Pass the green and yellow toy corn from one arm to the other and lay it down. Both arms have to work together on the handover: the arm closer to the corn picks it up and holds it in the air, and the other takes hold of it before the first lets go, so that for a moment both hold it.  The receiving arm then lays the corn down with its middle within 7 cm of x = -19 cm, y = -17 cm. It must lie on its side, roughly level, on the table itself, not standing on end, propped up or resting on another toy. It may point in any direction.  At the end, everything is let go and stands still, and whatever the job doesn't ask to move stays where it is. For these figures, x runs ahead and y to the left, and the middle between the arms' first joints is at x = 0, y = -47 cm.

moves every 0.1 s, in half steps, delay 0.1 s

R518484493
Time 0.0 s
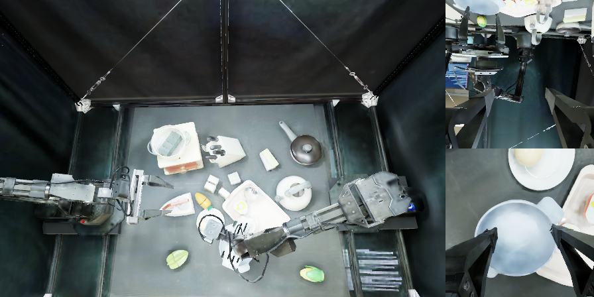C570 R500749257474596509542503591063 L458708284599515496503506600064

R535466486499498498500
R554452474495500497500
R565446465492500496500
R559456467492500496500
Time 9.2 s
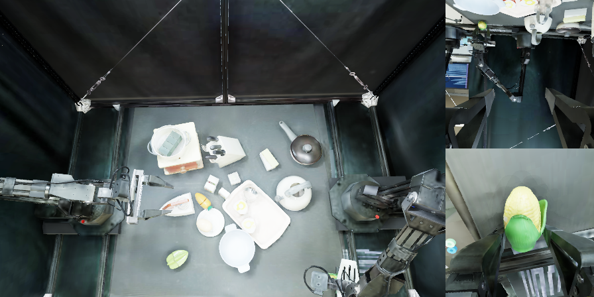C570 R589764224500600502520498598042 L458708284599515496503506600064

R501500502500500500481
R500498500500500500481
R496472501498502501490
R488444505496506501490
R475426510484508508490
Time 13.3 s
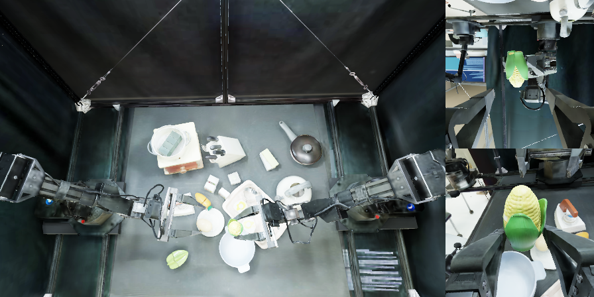C570 R500720264404517480482513597041 L480713269599504484516501599064

R456480516513504525490 L505486493
R463482515509504521490 L503486495
R467482514505504516490 L503486495
R470482511505504512490 L502486493
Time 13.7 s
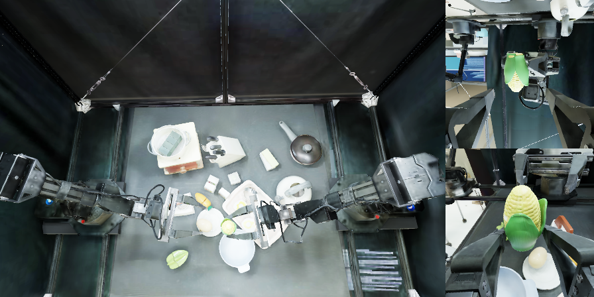C570 R495719265402508481481504598041 L480713269599504483517501599064

R470484511503504510490 L502486493
R472484510503504510490 L503486495
R472484510503504510490 L502486496
R476486512502504509490 L502486496
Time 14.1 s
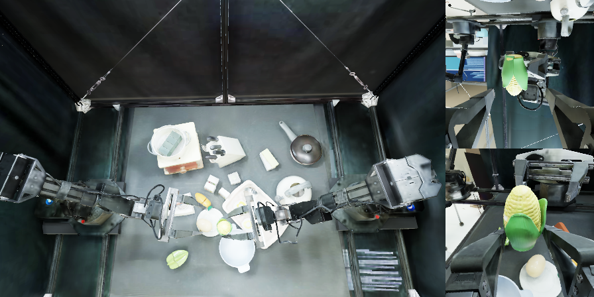C570 R492719265402505481481501598041 L480713269599504483517501599064

R482486512501504507490 L503486495
R486484511499504506490 L502486493
R489488512 L502486496
R489488512 L503486495
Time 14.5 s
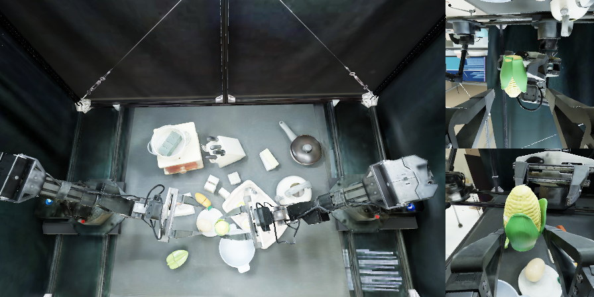C570 R490718264402503481481500598041 L480713269599504483517501599064

R489488512 L502486496
R489486512 L503486495
R489488512 L503486495
R489488512 L502486493
R489488512 L503486495
R492490509 L503486495
R495492507 L502486496
L503486495
